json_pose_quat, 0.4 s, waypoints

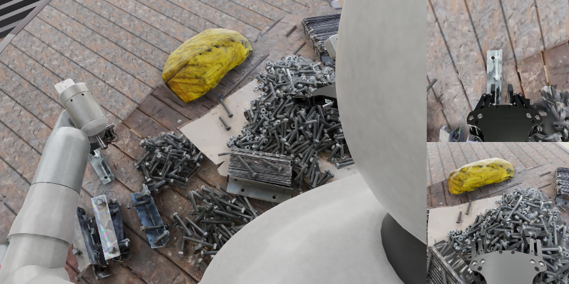R 462 -229 160, 80 13 -58, 15 -99 -1, 69. L 545 296 53, 33 11 -94, 28 -96 -1, 24. Camera -12 181 811, 52 -18 -83, -33 -94 0
{"right": {"position": [0.462, -0.229, 0.160], "rotation": [0.039, -0.888, -0.063, -0.454], "gripper": 0.069}, "left": {"position": [0.545, 0.296, 0.053], "rotation": [0.029, -0.975, -0.139, -0.173], "gripper": 0.024}}

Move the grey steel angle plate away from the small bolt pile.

{"left": {"position": [0.546, 0.298, 0.032], "rotation": [0.030, -0.975, -0.138, -0.172]}}
